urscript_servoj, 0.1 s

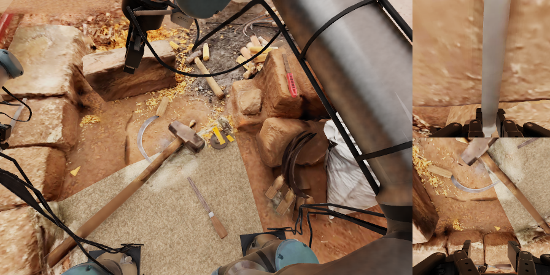R joints 104 -85 77 -89 -66 -73, 474 123 503, 0 42 -91, -100 2 0, 54. L joints 115 -52 79 -92 -76 207, 456 681 135, -47 4 -88, -9 -100 0, 21. Camera 87 4 844, 45 -11 -89, -10 -99 7
servoj([1.8238, -1.4914, 1.3471, -1.5520, -1.1492, -1.2710]) # right
rq_move(99) # right
servoj([2.0132, -0.9037, 1.3730, -1.6101, -1.3316, 3.6183]) # left
rq_move(193) # left

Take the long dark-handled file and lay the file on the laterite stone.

servoj([2.0125, -0.9039, 1.3762, -1.6102, -1.3316, 3.6154]) # left
rq_move(244) # left
